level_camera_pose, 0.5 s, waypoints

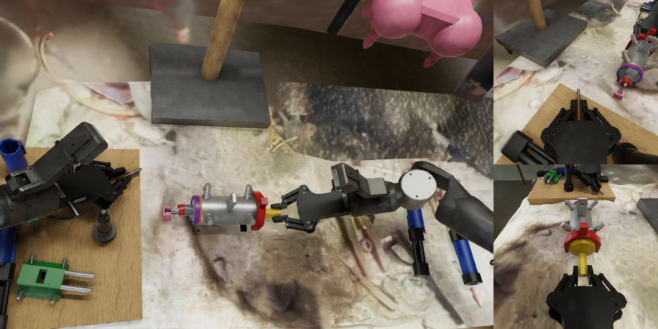R 261 684 271, -87 48 -8, -10 -3 99, 17. L -32 662 300, 68 50 53, 62 -1 -79, 11. Camera 707, 25 85 46, 96 -28 0
R565671318413548492490497599017 L492666325568550553562499421011

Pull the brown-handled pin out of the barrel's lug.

R565671318413548492490497599000 L492667325568550553562499422024
